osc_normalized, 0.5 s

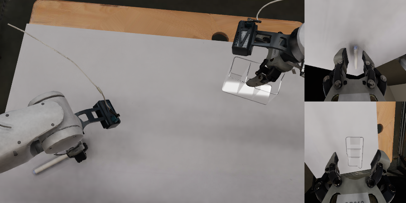R 531 -192 140, 10 41 -91, 97 -22 0, 101. L 320 214 20, 0 1 -100, -82 -58 0, 42. Camera 168 13 921, 30 3 -95, 10 -100 0

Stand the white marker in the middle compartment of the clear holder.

[0.000, 0.000, 0.000, 0.000, 0.000, 0.000, -0.60, 0.003, 0.001, -0.047, -0.002, -0.002, -0.002, 0.34]
